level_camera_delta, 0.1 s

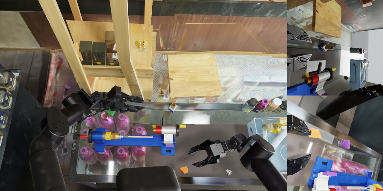R 259 1260 203, -62 77 -15, -32 -7 95, 45. L 11 1231 464, 88 47 7, 7 1 -100, 28. Camera 1342, 2 92 39, 100 -2 0

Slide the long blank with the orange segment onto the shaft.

R510521474492504509501 L500500500500500500499
